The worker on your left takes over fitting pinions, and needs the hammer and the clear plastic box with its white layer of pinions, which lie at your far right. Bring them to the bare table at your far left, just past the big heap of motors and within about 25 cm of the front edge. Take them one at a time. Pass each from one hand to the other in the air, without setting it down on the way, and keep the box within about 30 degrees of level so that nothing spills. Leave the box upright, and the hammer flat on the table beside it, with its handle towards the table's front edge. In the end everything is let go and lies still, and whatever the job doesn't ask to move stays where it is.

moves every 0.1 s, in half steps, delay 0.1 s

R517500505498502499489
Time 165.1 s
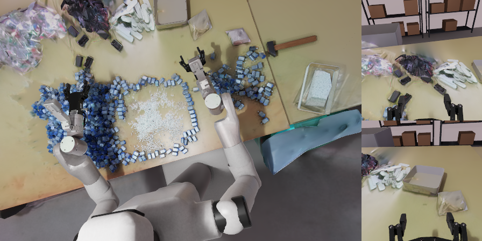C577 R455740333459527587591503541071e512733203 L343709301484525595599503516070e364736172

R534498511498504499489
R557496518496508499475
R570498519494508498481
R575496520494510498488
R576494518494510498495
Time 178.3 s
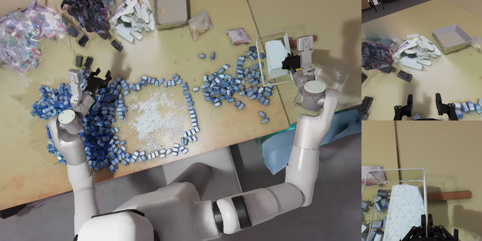C577 R554746326489567573599500515002e550711201 L365724315519553583597505475041e345720189

R441490528500488500498e505490526 L525518507489514501500
R427486532500486500498e504488532 L527518509487516503500
R454488523501492498498 L514512508491510502500e481470518
R453488522502492499498 L513510506493510502500
R440490523500488500498 L517518505489512503500
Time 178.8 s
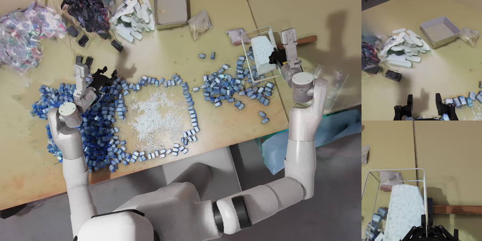C577 R541744332483567572597500523002e550710207 L371728317528559576593502464041e342715194

R427488526500486500498 L525520507487516503500
R451488520502490501498 L515512506493510504500
R452492518502492501498 L509506505495506503500
R439494519500488500498 L512508503496508501500
R426492521500486500498e495490534 L514508504494508500500e490474514
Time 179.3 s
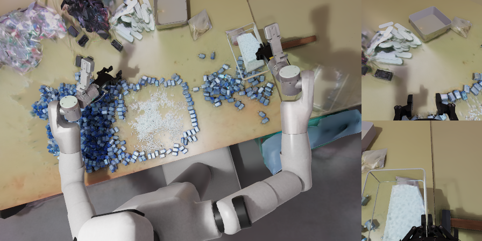C577 R526742336475567570594500533002e548710213 L376732317534565568589501455041e340709198

R450492518500492500498 L508506502496504501500e489478510
R454492517501492498498 L495500503
R442494515501490498498 L496500501
R427494516502486501498
R447496513502490501498
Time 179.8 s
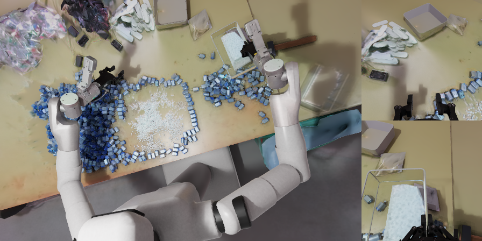C577 R511741340469567567591500542002e546709219 L377733317535567565588500452041e339706199

R447496511500492500498
R437498512500490500498
R422496512500486500498e485494533 Le490488499
R445496510502490501498e494492523 Le490486499
R450494509502492501498 L496502501
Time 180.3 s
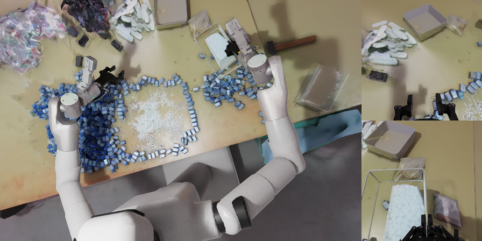C577 R495741342462567564586500551002e542709226 L377733318536567565588500452041e338705199

R442498507500490500498
R424500506500488500498
R445498506500492500498
R443498503500490500498
R435500503500488500498
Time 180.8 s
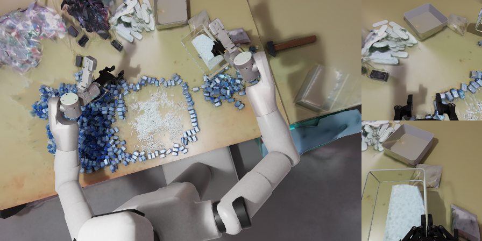C577 R482741343457567560581500558002e538709231 L377733318535567565588500452041e338705199

R419500499500486500498 Le490486499
R446498502502492501498 Le488484499
R446500500501492502498 L494500498
R436504497500488500498e482494522
R419504495500486500498e476492529
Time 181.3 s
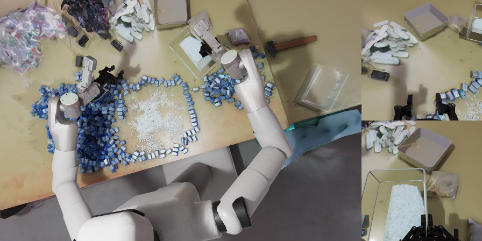C577 R467742342451567556576500565002e533710235 L377733318535567565588500453041e336703199

R446498500502492501498
R447498498502492501498
R438502494500490500498
R420504489500486500498 Le491486502
R444500493500490500498 Le491486502
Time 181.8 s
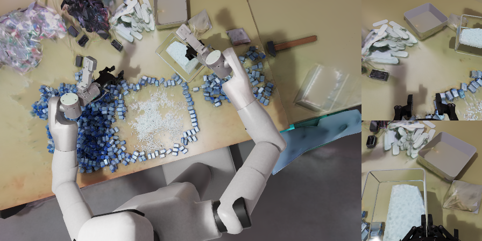C577 R451743340446567551569500572002e528709240 L377733317536567565588500452041e336703199

R444500491500490500498
R437504489500490500498
R422506483500486500498
R445502489502490501498
R447500490502492501498
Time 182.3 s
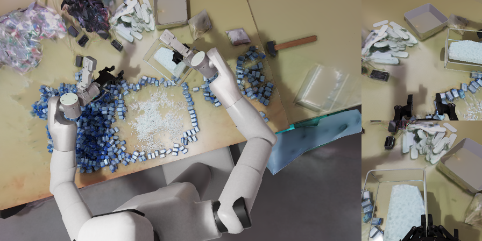C577 R436744337442567546562500579002e521710244 L377733317535567565588500452041e335701199

R438504485500490500498
R421506477500486500498 Le491486502
R446502485502490501498 Le491484502
R454502486500492500498 L496500501
R456504486500492500498
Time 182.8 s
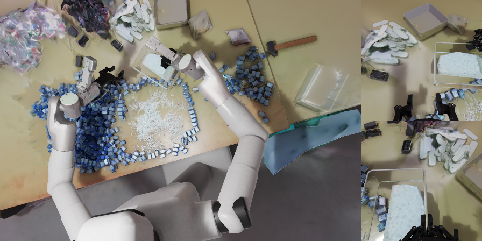C577 R423745333438567541555500583002e514710246 L377733317535567565588500452041e334700199

R451502483500492500498
R460502487500494500498
R467502491500494500498
R475502493
R479498494
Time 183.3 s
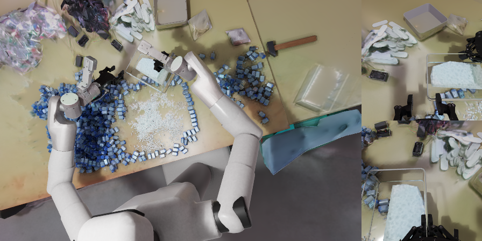C577 R414747330436567537551501586002e510710248 L377733317535567565588500452041e334699199

R481500495502498499498 Le494486500
R483500495e495492509 Le492486500
R483500495500496500498e495490509
R486500498
R491500502
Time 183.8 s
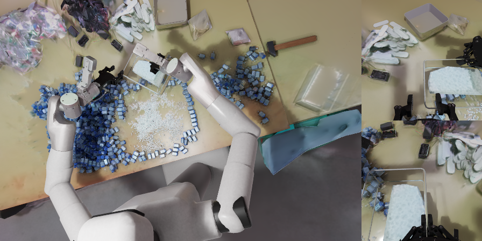C577 R410747328435567536549501587002e508709248 L377733318535567565588501453041e333698199

R490498499
R496498501
hold
hold
hold
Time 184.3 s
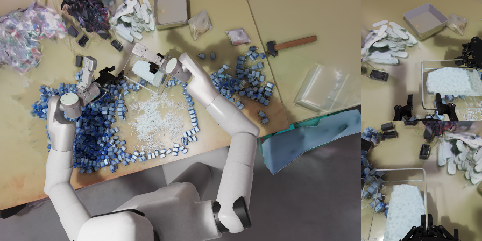C577 R409747328435567536548501588002e507709249 L377733317535567565588500452041e333698199

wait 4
L504506509
L507514519500502500500
L519528530
L520534534499504502500
L521532530
L512516518
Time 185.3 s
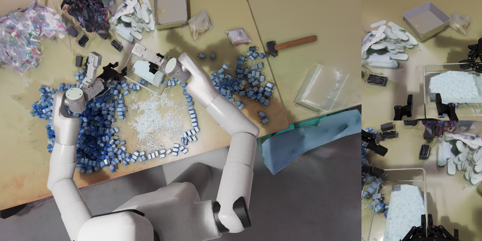C577 R409747328435567536548500588002e507709249 L379738324536567565587501451041e337698204

L511516511500500500495
L510518511500500500495
L512522509
L509520506
L509518505
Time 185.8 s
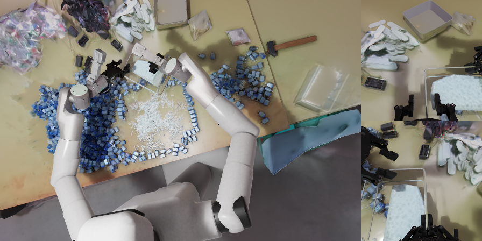C577 R409747328435567536548500588002e507709249 L380742327535567565587501451036e340698207

L509516505
L509516505
L508518502
L508516502
L506510500500502500463
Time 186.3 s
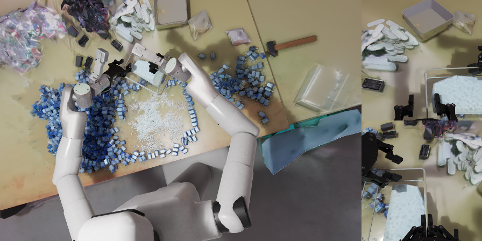C577 R409747328435567536548500588002e507709249 L381745328535567565587501452036e341699208

L507504498500502500463
L505504497500502500476
L502504499500500500495
hold
hold
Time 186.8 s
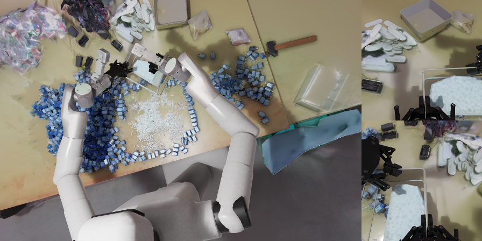C577 R409747328435567536548500588002e507709249 L382746328536567565587501451002e342699208

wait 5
R500500500500498500532
R500500500500498500532
R501500502502500499525
R500502500500500500507 L503494503
L501494502
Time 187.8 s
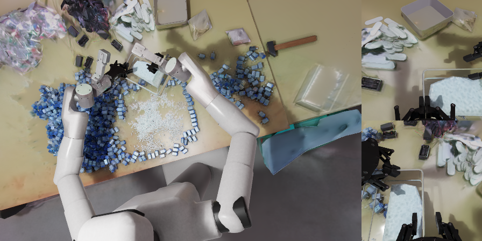C577 R409746328435567536548500588032e507709249 L382747328535568565587501451002e342700208

L501494502
L502496501
R503476497
R508450494
R518430503502504501500 L488494497500498500498
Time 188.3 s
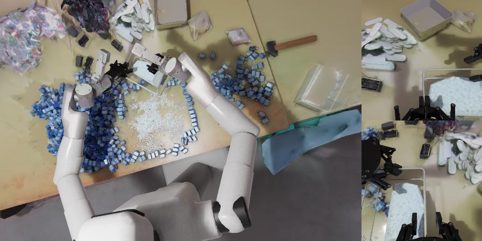C577 R410745327435567535548501588033e508709249 L382747328536567565587501451002e341700208

R525428513502508501500 L477492494500496500498
R538458529499516502517 L452486487500490500498
R545484541499522502517 L435482480500486500498
R551504541496526501511 L428480476500484500498
R534506526496518501500 L451488483500488500498
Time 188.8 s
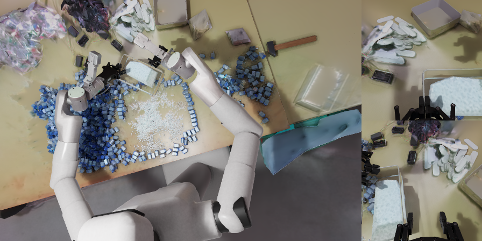C577 R418735333439567543558501581048e510708249 L372743326531567567590501457002e337699204

R533506523495518503500e507502496 L453488481500490500498
R544506530495522503500e509502496 L444486477500488500498
R560510539496524499500 L426482474500484500498
R541506525496516501500 L451488481500488500498
R539506523496518501500 L452490479500488500498
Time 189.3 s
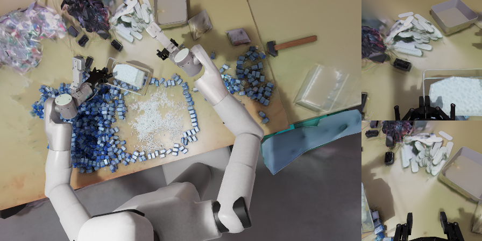C577 R428736341447568550572505570049e511709248 L359738321524567571595501467002e332699196

R548506528496522501500 L445486473498486499498
R556510530495526503500 L427482470499484502498
R538508519498518501500 L452488479500490500498
R538510514496516501500e511500497 L454492477500488500498
R549508519495520503500e511498499 L444488470500484500498
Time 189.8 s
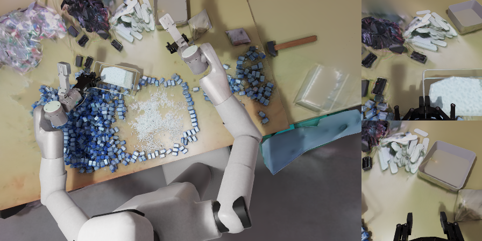C577 R439737347455569557583508556049e510712246 L346734315516566573597501478002e328698189

R567506528496524499500 L431484465500482500498
R545504518498518501500 L451490474500488500498
R540508513496518501500 L452494472498488501498
R552510516495522503500e505504495 L443492466498484499498
R561510519495524503500e509502496 L429486462500482500498
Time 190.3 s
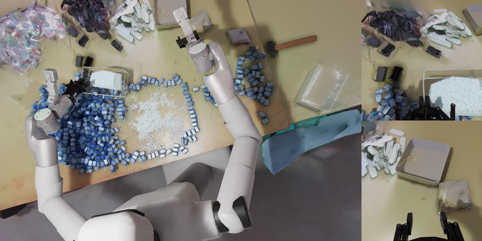C577 R451739352465571562591510540049e510713245 L333731309507567574599500490002e325698182

R550510514496516499500 L453492473499488502498e485484471
R547508511496518501500 L453496473499488502498e485482471
R557510511496522501500 L445492466499484502498
R563514511495524503500e510502494 L430490460499480502498
R542512507496516501500e517496498 L456496472500488500498
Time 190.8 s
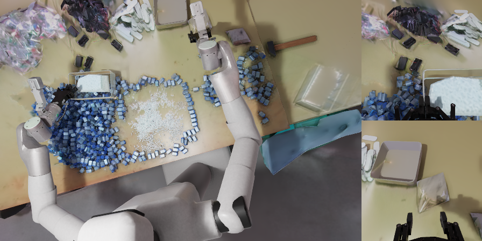C577 R465740355476572565597512522049e511714243 L319728301497566575600500504002e321695174

R552510508496518499500 L454498469500486500498
R558508507498522501500 L446496463498482499498
R566510508498526501500 L433492457498480501498e487474463
R541512501496516501500e515498498 L454496471499488502498e489476472
R539510500495516503500e519494499 L453498469499486502498
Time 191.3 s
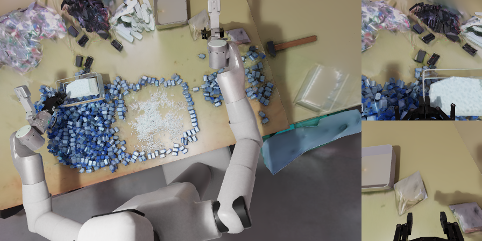C577 R478743357487574566599513504049e512715242 L307726293487566574598500517002e319692166

R564510503496522499500 L448500461500482500498
R572510503496526501500 L434498451499478502498
R546510498498518501500 L454500465499486502498
R542512497498516501500e516498496 L456502465498486501498
R553514494496520501500e520496495 L449502457498482499498
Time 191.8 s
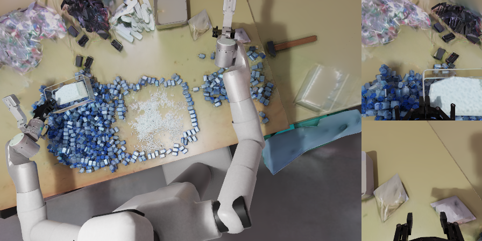C577 R491745357497576565598514487049e514715242 L295725285477566571595500531002e318688159

R572514495494524498500 L437500450499478502498
R547510494496518501500 L456500465499486502498
R546510492498518501500 L458504462498486501498
R553514489498522501500 L450504455500482500498
R564516486496524501500e512502493 L438504446498478501498
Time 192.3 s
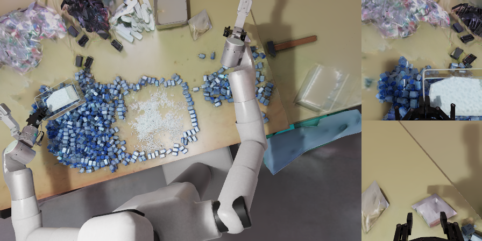C577 R505748356509578562594514470049e516715241 L283725275467566568589499545002e317683153

R542512491495516503500e513498497 L457506459498484501498
R549512488496518501500 L459504460499486502498
R556514484496522501500 L453506450498482499498
R561516481496524501500 L442506439498478501498
R541514486498518501500 L460506458497484503498
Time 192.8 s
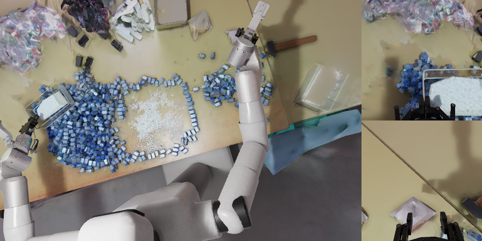C577 R518751353518580557587514453049e518715239 L272725264457566562581497559002e317674147

R542514482498518501500 L461508454495484503498
R550516476496522501500 L458510449498482499498
R559518474494524500500 L444508437497478503498
R538514483496516501500 L461508454497484503498
R537514479497516503500e487510494 L465510453498484501498
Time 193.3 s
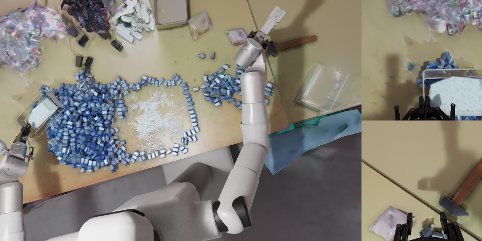C577 R529754348527582550577512438049e518716238 L261726253447566554570498571002e317664143

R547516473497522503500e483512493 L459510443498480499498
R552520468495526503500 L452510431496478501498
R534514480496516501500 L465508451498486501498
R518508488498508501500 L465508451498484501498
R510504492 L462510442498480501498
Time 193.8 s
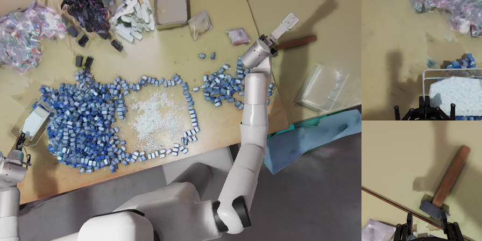C577 R539757343533584543566511426049e516718237 L253729241440566545559498581002e318656142

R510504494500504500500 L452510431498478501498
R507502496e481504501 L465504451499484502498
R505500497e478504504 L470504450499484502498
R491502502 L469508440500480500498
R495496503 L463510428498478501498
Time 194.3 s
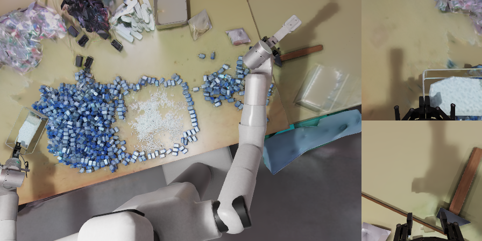C577 R541759341535584542565511425049e514719237 L245731228434567535545497589002e320652141

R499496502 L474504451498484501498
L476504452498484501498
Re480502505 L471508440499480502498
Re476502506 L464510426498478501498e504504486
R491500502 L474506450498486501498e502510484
